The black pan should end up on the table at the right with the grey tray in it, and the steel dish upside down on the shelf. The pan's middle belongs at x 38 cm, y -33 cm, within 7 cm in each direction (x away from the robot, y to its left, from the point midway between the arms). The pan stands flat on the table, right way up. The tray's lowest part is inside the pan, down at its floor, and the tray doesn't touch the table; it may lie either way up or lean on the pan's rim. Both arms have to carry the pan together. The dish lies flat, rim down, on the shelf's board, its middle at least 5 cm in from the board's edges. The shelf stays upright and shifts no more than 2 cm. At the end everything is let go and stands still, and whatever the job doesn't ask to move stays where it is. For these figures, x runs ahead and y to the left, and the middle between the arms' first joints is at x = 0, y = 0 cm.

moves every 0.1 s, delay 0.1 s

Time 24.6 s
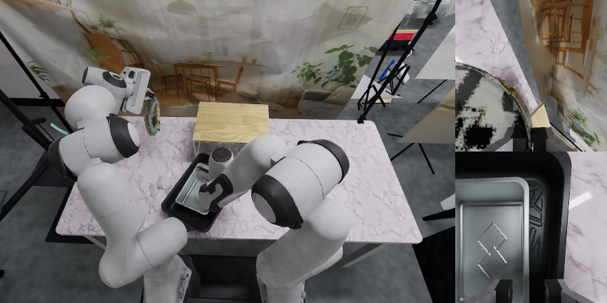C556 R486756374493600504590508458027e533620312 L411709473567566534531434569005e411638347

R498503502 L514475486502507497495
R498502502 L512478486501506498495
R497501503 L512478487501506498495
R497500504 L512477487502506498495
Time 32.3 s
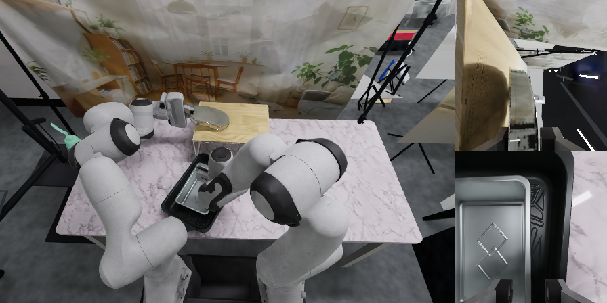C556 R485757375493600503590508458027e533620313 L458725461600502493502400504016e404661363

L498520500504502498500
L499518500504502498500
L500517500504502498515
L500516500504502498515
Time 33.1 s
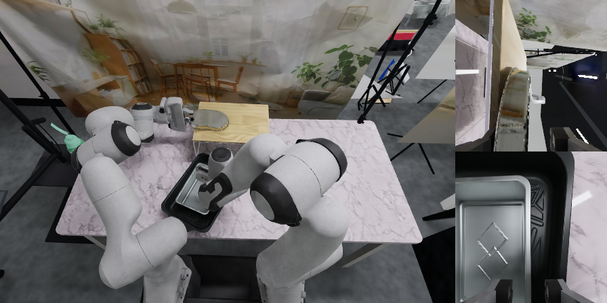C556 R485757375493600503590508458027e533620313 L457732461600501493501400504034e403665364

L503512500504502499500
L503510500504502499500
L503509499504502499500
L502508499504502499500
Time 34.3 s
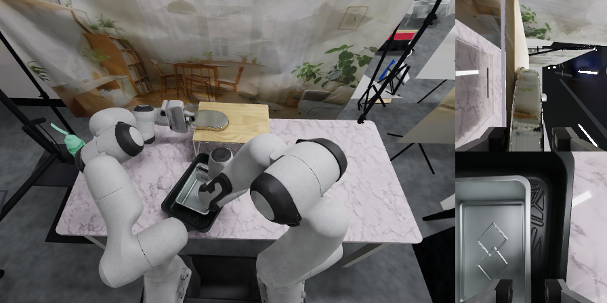C556 R485757375493600503590508458027e533620313 L457735461600501491501400499036e403668366

hold
hold
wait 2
R506500504499500502509 L500500499499500500514
R512501509498501503509 L500501499499500500514
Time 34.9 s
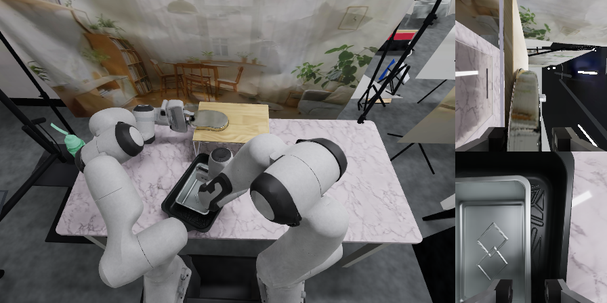C556 R485757375493600503590508458028e533620313 L457735461600500491500400499039e403668366

R523503517496501506506 L499502499499500500512
R533504525495502509500 L497503499
R542506532493502511500 L491503499
R546507535491502512500 L485502500
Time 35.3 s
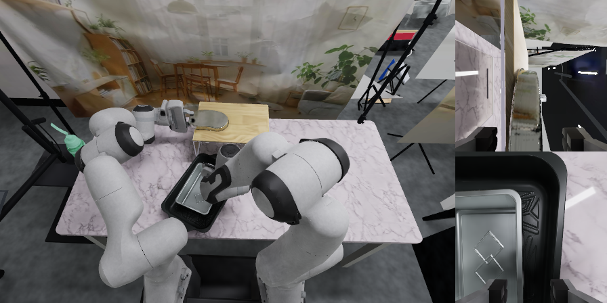C556 R492757379487599501589512456036e534620314 L457735461600500491500400499053e403668366

R539507533491502511500 L471500501
R530507533491502511500 L460498503
R517508527493502510500 L450498498500501502483
R508509522494501509500 L445500492500502505483
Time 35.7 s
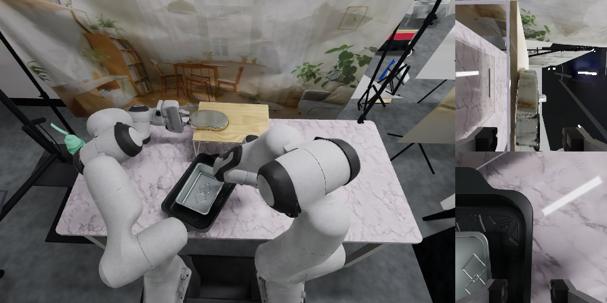C556 R507758386479598496587517454036e538621317 L450735461600500492500400499048e402669366

R499509515496501507500 L452503473501506514493
R494508511496500505500 L461504457503508522509
R492507508497500505500 L472502441505511530500
R492506507497500504500 L480498428507512535500
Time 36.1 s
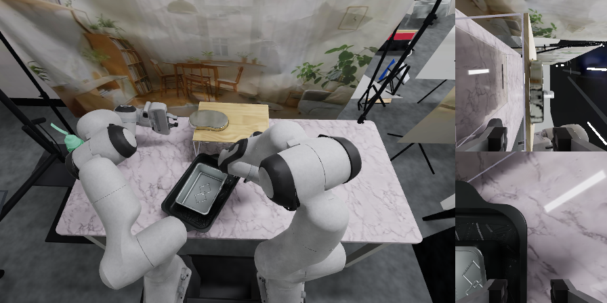C556 R510758389476597494586518453036e539621319 L435737455599511488511401496035e399666362

R493505507498500504500 L485496420507512538500
R493505507498500504500 L486497415508512540500
R494505507498500504500 L488501414508511539500
R495505505498500503500 L490506415508511539500
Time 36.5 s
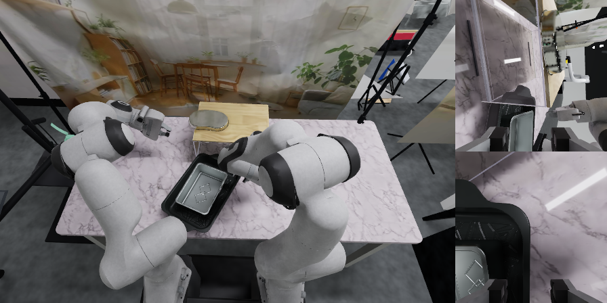C556 R509759390474596493586520453036e539622321 L428737435585547478544412484034e406645350

R498503503 L493514413508511539500
R499501501 L495520411508512539500
L500528408509513540500
R500498498 L504534406509514540500
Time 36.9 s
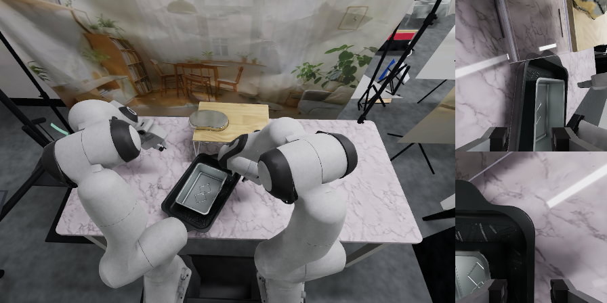C556 R508761391472596491585521452036e539623324 L426741416565572476567431473034e417630337

R500497498 L507536413509513537500
R500497498 L508535420508512533500
R501497498 L507529435507510528500
R501497498 L505524447505507524500
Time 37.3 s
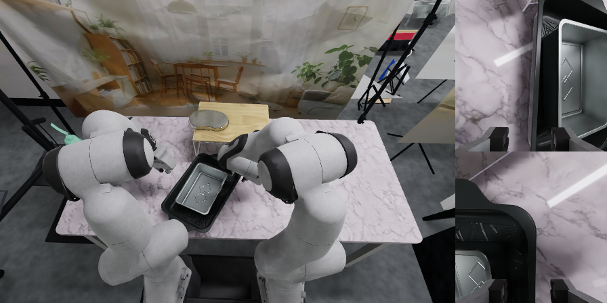C556 R508761391472596491586521453036e539623324 L427753393535591477581459459034e428621324

R502497498 L504516463504505519500
R502497498 L502510474504504515500
R501497498 L501505484503503511500
R501497498 L500501489503502508500
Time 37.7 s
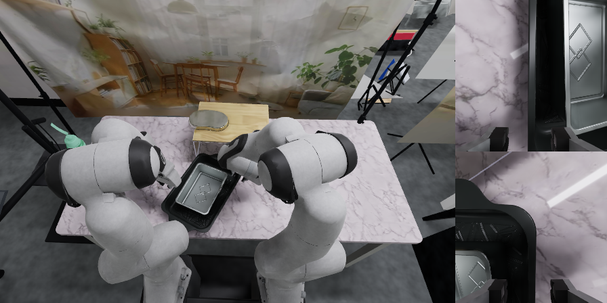C556 R508761391472596491585521452036e539623324 L428760381519596479584473453034e432619319

R501497498 L500499494502501507500
R501498498 L500497496502501506500
R501499497 L500497498502500505500
R501500497 L500496498502500505500
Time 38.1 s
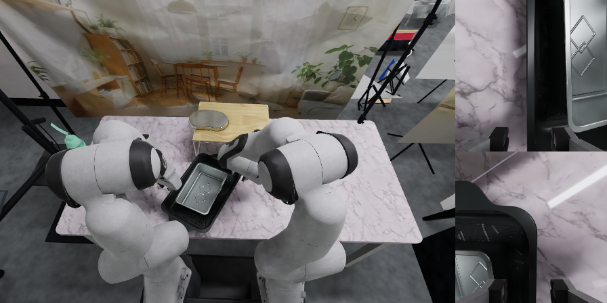C556 R508760391472596492585521453036e539623323 L428761379517596479584475452034e432619319

R501501497 L500496498502500505500
L500496498502500505500
L501497498502501504500
L501497498
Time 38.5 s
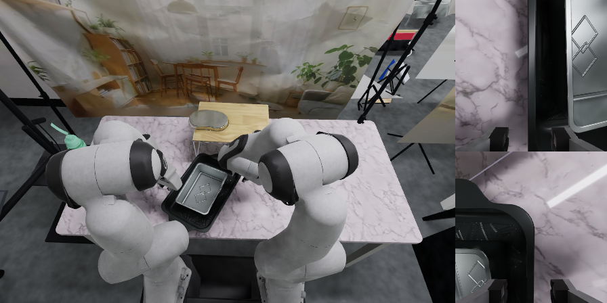C556 R509760390472596491586521453036e539623323 L428760379514597480585478452034e433619318

L500498498
hold
hold
L499502501
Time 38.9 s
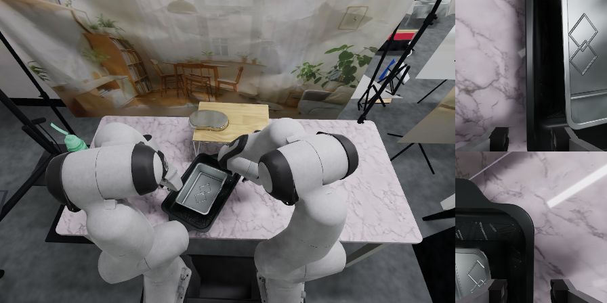C556 R509760390472596491586521453036e539623323 L428759379512598481585480451034e434618316

L500502501
L500502501
L500502501
L500502501
L500502501
L500502501
L500502501
L500502501
L500502501
L500502501
L500502501
L500502502
L499501502
L499500502
L499500502
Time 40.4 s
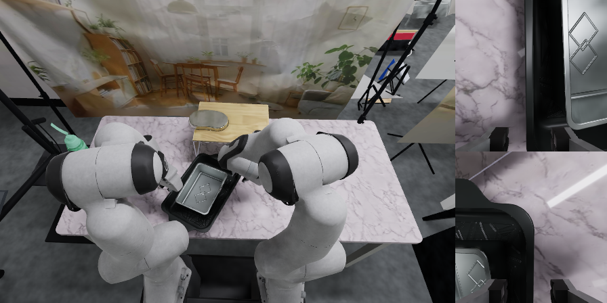C556 R509760390472596491586521453036e539623323 L428760378512597481585480451034e434618316

L499499502
hold
hold
hold
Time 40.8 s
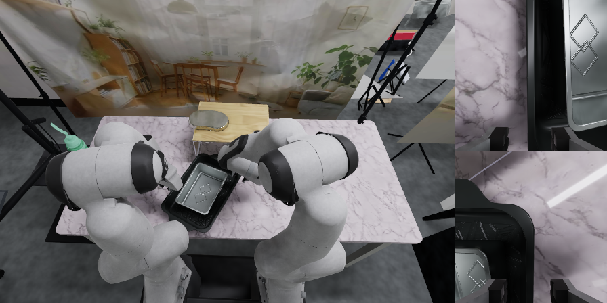C556 R509760390472596491586521453036e539623323 L428760379512597481585480451034e434619317

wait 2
R497509500 L501509497
R494517499 L503518496
R493525498 L504526495
R493532497 L504529493
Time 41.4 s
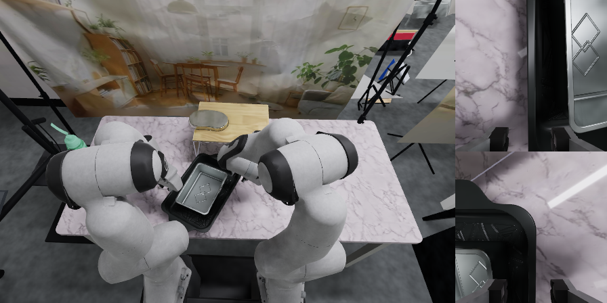C556 R508760390472596493585521452036e539623323 L428761379513597481585480451034e433619318

R494534497 L505528493
R495530498 L504522493
R495526500 L503516495
R495522502 L503512496
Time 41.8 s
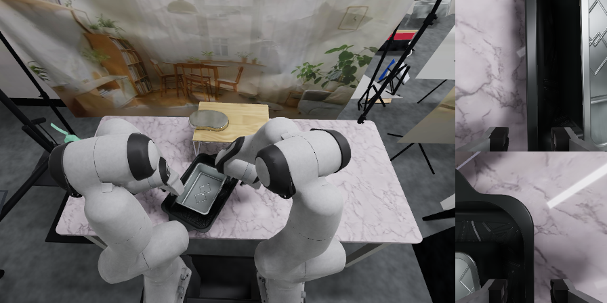C556 R506767389472596492585520451036e538625328 L429769377513597481584479451034e429622326

R494519503 L503509497
R494518503 L503508497
R494518503 L503508497
R495518503 L502508497
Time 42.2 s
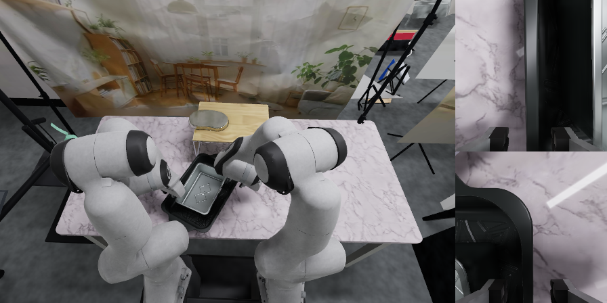C556 R506770388472596492585520451036e538627331 L430772377513597481584479451034e428623329

R496516504500498500495 L502506497500499501495
R497514504500498500495 L501504498500499501495
R497512504500498500495 L501502499500499501495
R497510503500498501495
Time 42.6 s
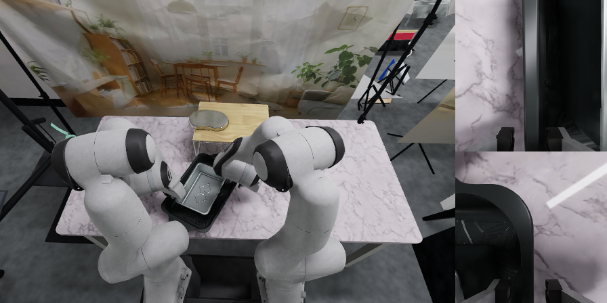C556 R505772388473596492585520451029e538628333 L430774376513597480584478451026e427624331

R497510503500498501495 L501500500501499501495
R497510503500498501496 L502500500501499501495
R498509503499499500495 L502500500501499501495
R498508503499500500495 L501500499501500501495
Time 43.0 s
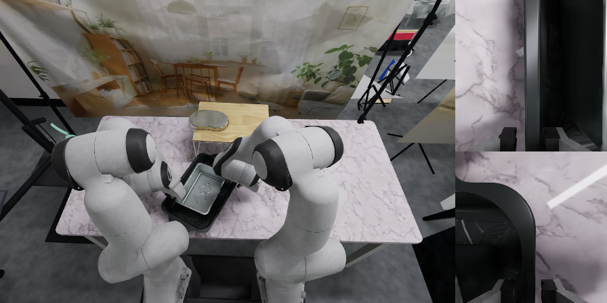C556 R505772389472596492585521452016e537629334 L430774377513597481585479451020e427624331

R499506502499500500495 L500500498500500500495
R500504501500500500495 L500501497500500500495
R501501500500500500495 L499500497500500500495
R501501500500500500495 L500500498500500500495
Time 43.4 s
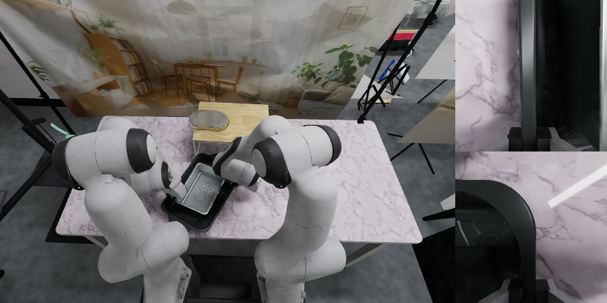C556 R504774389472596492585521452010e537630336 L430774377513597481585479451010e428624331

R501501500500500500495 L500500498500500500495
R501501500500500500508 L500500498500500500495
L500500498500501500508
hold
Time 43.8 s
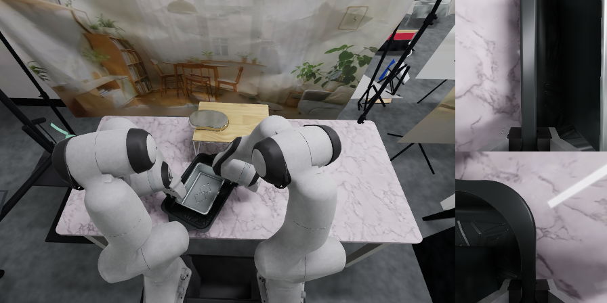C556 R504774389472596492585521452010e537630336 L430774377513597481585480452010e428624331

hold
hold
R502497499500500500490 L500497497500501500490
R503494498 L501494496
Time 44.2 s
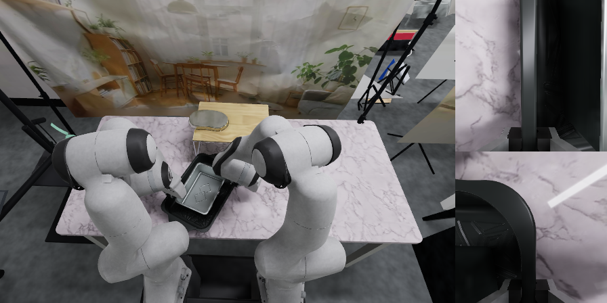C556 R504774389472596492585521452010e537630336 L430774377513597481585480452010e428624331

R505486494 L503486493
R507479491 L505478490
R514472484500501500490 L512472484
R521466476 L518467479500503500490
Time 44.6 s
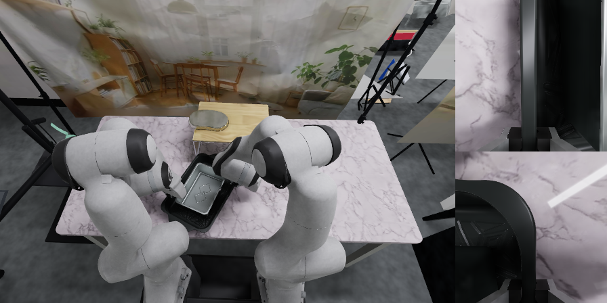C556 R504774389472596492586521453010e537630336 L430774376513597481586479453010e428624330

R523465475500503500490 L519467479501503500490
R521465476 L518470482501504500490
R517467480 L514475485501504500490
R514471483 L511479488501504499490
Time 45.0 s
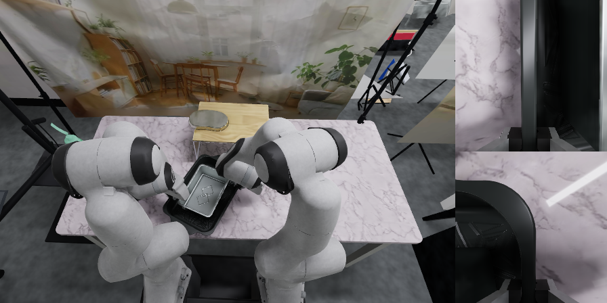C556 R508771384472596491585520452010e538627331 L434769371512597480586480453010e433620323

R513474486 L509483490501504499490
R513476487 L509484491501504499490
R513477487 L510485491501504498490
R512478488 L509485492501504498490
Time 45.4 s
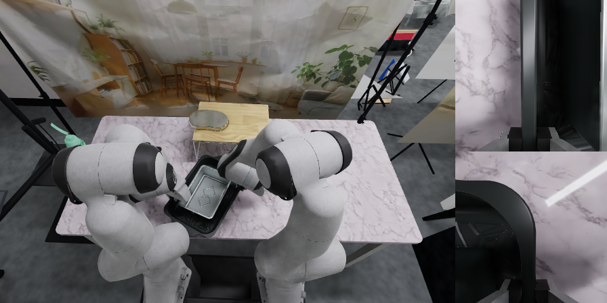C556 R510768382472596491585520451010e538624326 L436767369511597480586480452010e435619319

R510479490 L507486494501504498490
R508479491 L505487495501504499490
R507480493 L504488497501504499490
R507481493 L504488497501503499490
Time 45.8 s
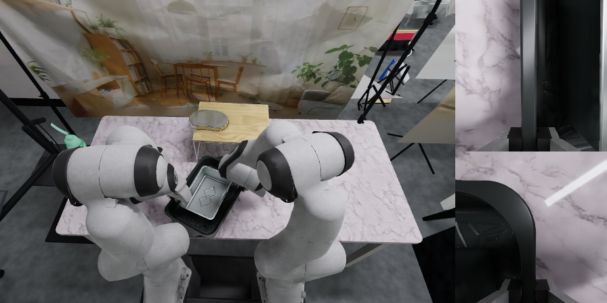C556 R511768380472596491585520451010e539624325 L437766368512597480585480452010e436619317

R507481493 L504489497501503499490
R506481495 L503489498502503499490
R504482498 L501490500502503500490
R501485502503501500490 L499493502
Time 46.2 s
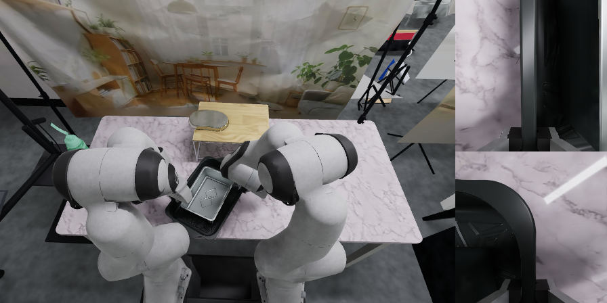C556 R513766378472595489584520450010e539622322 L439765367512597479584479450010e437618314

R500489504504501499490 L497496502
R499493504 L497499502
R500498504 L498502500
R500501504 L499504499
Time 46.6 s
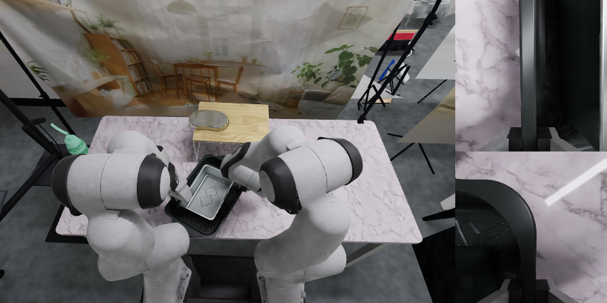C556 R513763378472596492584521450010e539621317 L438762368511598481584481449010e439617311

R500502504 L499504499
R500503504 L499504499
R500503504 L499504500
R501503504 L499504500
R501503503 L499504500
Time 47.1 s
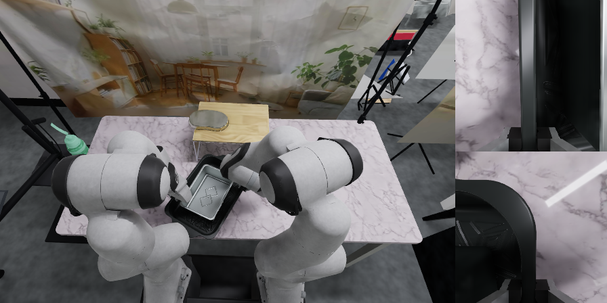C556 R512762378472596493584521450010e539620317 L438762367511598481584481449010e439617311

R501503503 L499504500
R501503502 L500503501
R501503503 L500503501
R501503503 L500502502
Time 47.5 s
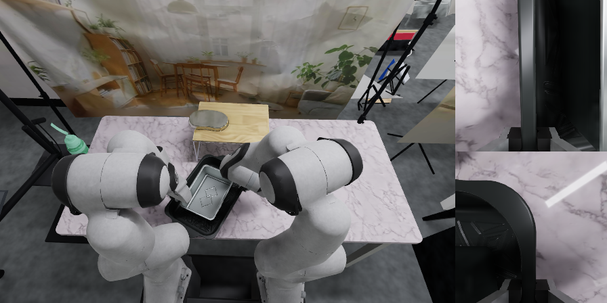C556 R512762378472596493584521450010e539621317 L438763367512597481584480449010e439617311

R501502503 L499501502
R501502503
R501501503
R500501503
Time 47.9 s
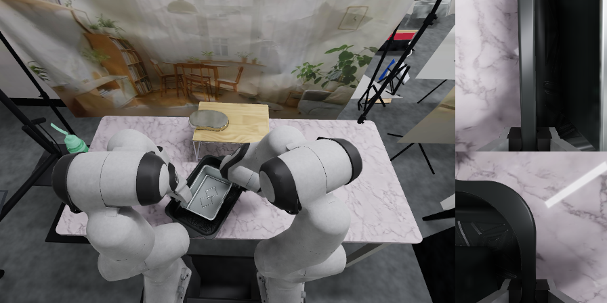C556 R513763378472596493584521450010e539621317 L438763367512597480583479449010e438618312

R500500503
R500500502
R500500502
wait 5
R509500498 L507500498
R516500496 L514500497
R531500492499502500490 L528500496500501500490
R544500488 L541500494500502500490
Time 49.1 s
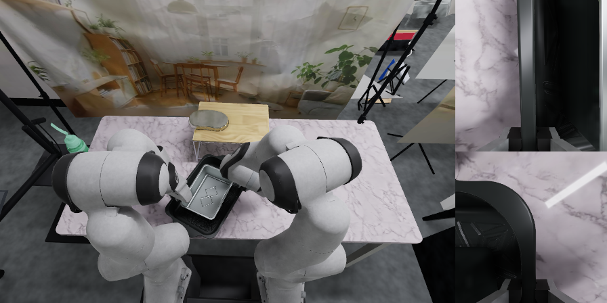C556 R514763379472596493584521449010e540621318 L440763368512597480583479448011e439618312

R540499488499502501490 L537500493
R544496485500503501490 L540500493500501501490
R545493484500503501490 L541500493500501501490
R544491483501503501490 L540500493
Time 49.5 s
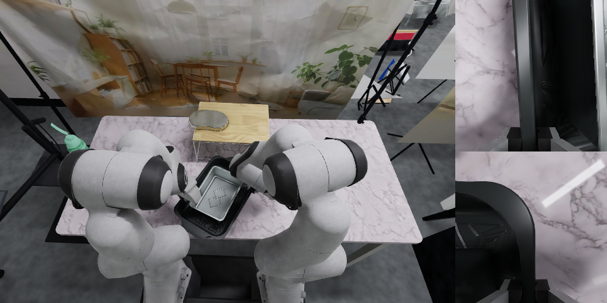C556 R524765377473596492583519447010e542621318 L449763367512597480581479445011e441618312

R548489482501504501490 L544501495500501500490
R551488481502505501490 L547501496500502500490
R548488482502505501490 L543501497500502500490
R549488482502505500490 L545501499500503501490
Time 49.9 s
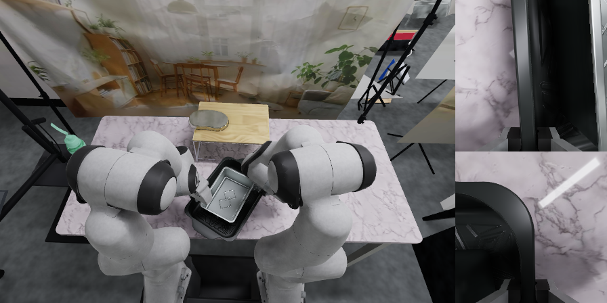C556 R536766373472596493580519443010e545620317 L462763367511597480578479441011e443618312

R550488482502506500490 L546502500500503501490
R547488483502505500490 L543502500500503501490
R548489482502505501490 L545502501499503501490
R549489482502506501490 L546502502499504501490
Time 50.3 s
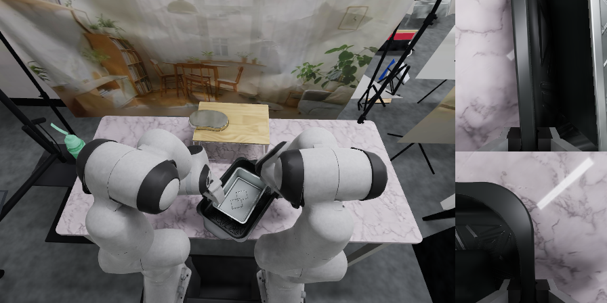C556 R549766370472596495576519438011e548619314 L475763368510597480575479437011e445619316

R546489483502505501490 L543502502499503501490
R546489485502505500490 L544502502499503501490
R547489487502504500490 L545502503499503502490
R543490489502504501490 L541502503499502502490
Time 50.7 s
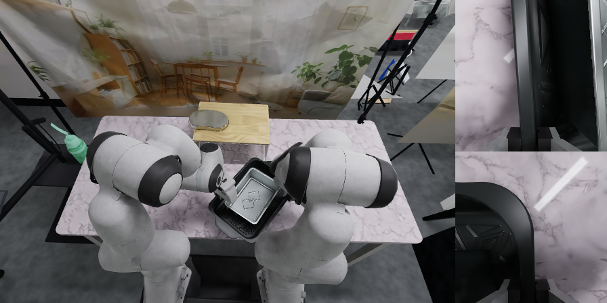C556 R563765367472596497572519433011e552619313 L488763370509597479570479432011e447621321

R544490493502503501490 L543501505499502502490
R545490497502502501490 L544501506
R541490500 L540500506499500501490
R543492504502501501490 L541500507498500502490
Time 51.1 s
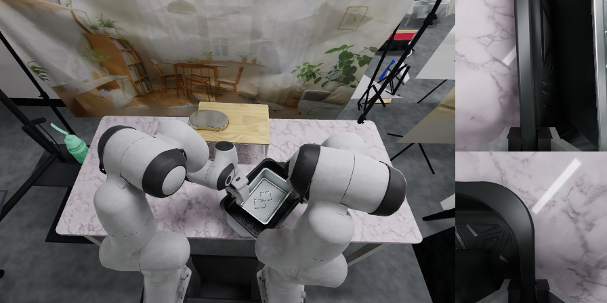C556 R576765364472596499569519430010e555619312 L501763372508598480567479429011e449623328

R543494507 L542500508
R539496508 L538500506498499503490
R542498512501499502490 L540500507497499503490
R544499514 L542501508497499503490
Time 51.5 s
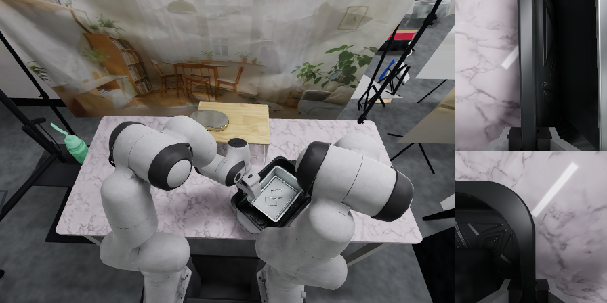C556 R589763365473596501566520428010e559620312 L515763376509598480565479427010e452627334

R540500514 L538500507497499503490
R543500516 L541500508497499503490
R544500517500498501490 L543500508497499503490
R541499516 L539500507498498504490
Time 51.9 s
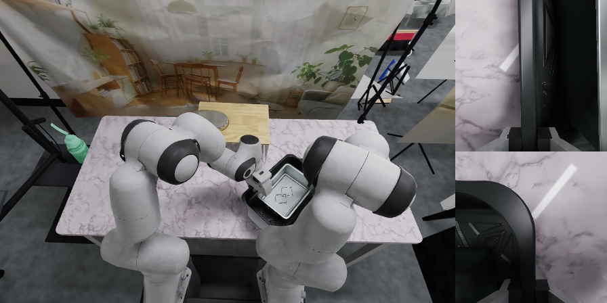C556 R601763368472596501565520427010e564622316 L527763380509597480564479426010e456631340

R543500517 L541500508498498504490
R544500517500498501490 L542500508498499504490
R537500515 L535500506498499504490
R531507513 L529507503498499504490
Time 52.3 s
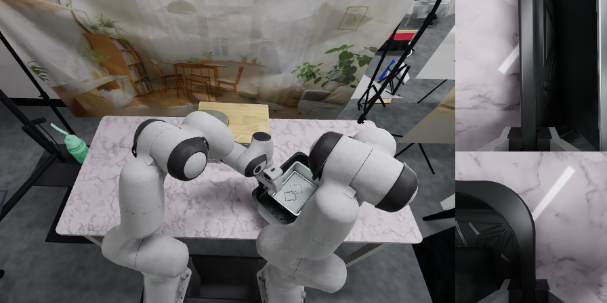C556 R611764371472596501565520426010e568624321 L537764383509597479564479426010e460636344

R523513512 L521513501498498504490
R516514510500497502490 L514513498498498504490
R510515509501498502490 L508514496498498504490
R506514508502498502490 L504512496499498504490
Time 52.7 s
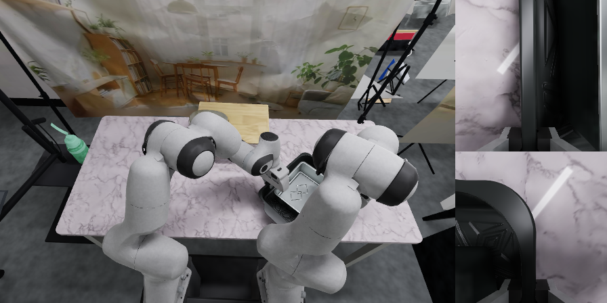C556 R617767372472596500565519426010e572628325 L543768385509597478563478426010e464641348

R504511508503498501490 L502510496500498504490
R503506509504498501490 L501505496500498503490
R503504510504498501490 L501503496500498503490
R503504510504498501490 L501502496501498503490
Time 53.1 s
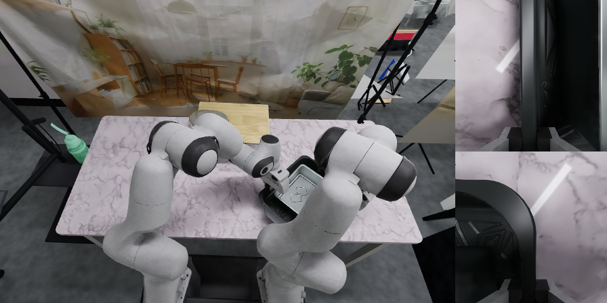C556 R618772371471596498565517426010e574631329 L544773384508597477563477426010e466644351

R503502510505498501490 L501500497501498503490
R504503510505498501490 L501501496501498503490
R504503510505498500490 L501501496501498503490
R504503510505498500490 L501501496501498503490
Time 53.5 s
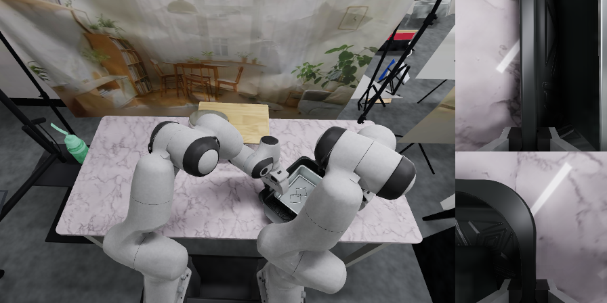C556 R618774371471596498565518426010e575632330 L544775385508597477563477426010e466645351

R503504509505498500490 L501503495500498503490
R503503509504498500490 L501503495500498503490
R503503509504498500490 L500503495500498503490
R503502509504498500490 L500503495500498503490
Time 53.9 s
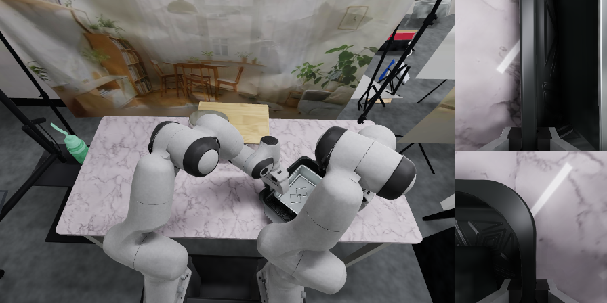C556 R618774371471596498564518426010e575632330 L544775385508597478563478426010e466645352

R503502509504498500490 L500503495500498503490
R503502509504498500490 L500503495500498503490
R503502509504498500490 L500503495500498503490
R503502509504498500490 L500503495500498503490
R503502509504498500490 L500503495500498503490
R502502507504498500514 L500502495500498503514
R502501505504498500512 L499502496500498503512
R502500505504498500524 L499502496500498503524
R496500504503497502510 L503499493499497502510
R491496504502497503507 L507492491499498501507
